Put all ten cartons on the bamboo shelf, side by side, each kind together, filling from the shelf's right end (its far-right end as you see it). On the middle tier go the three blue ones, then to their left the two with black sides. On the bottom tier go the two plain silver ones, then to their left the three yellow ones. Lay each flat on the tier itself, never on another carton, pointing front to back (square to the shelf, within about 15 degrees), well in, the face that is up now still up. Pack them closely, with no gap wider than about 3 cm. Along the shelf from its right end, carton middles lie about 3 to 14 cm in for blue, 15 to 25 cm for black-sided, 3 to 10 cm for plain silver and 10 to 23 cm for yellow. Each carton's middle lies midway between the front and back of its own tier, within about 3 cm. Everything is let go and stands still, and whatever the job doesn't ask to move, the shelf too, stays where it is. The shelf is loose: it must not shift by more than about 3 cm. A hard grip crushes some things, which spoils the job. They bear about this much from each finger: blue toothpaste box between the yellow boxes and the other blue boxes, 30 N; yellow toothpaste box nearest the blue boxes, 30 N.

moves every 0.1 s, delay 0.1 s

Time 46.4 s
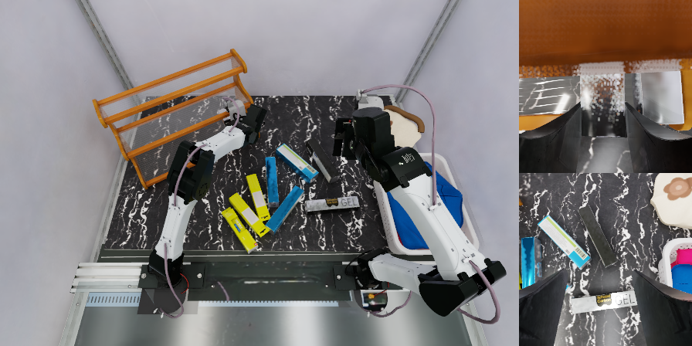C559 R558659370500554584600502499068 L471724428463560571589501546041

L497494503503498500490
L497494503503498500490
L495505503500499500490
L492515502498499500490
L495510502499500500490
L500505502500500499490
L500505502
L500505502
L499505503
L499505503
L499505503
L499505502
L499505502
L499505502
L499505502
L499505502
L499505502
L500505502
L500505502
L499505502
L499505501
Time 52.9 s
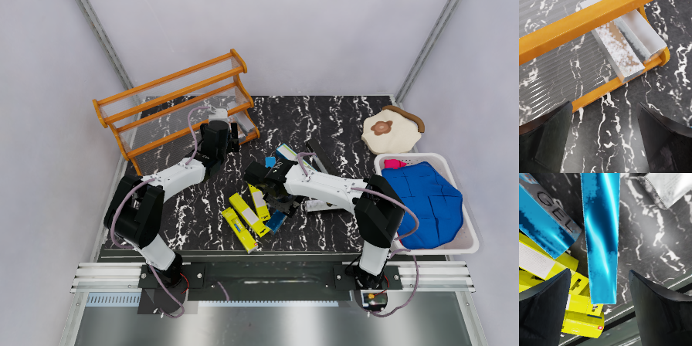C559 R514715345520593531581502441061 L463700407501542591600498499067

R502499498 L497507499
R502499498 L498505500
R502499498 L499504500
R502499498 L499504500
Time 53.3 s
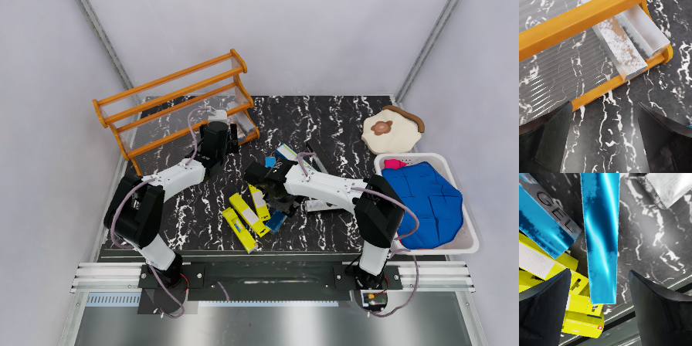C559 R514715345520593531581502441061 L462701407501543590600499499067

R502499498 L499504501
R501499498 L499504500
R501499498 L499504500
L499504500
L499504500
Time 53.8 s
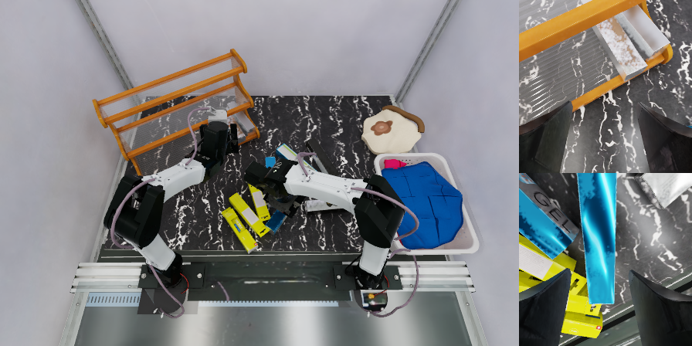C559 R514715345521593530580501441061 L462701407501543590600499499067

L499504500
L499504500
L499504500
L499504500
L499504500
L499502500
hold
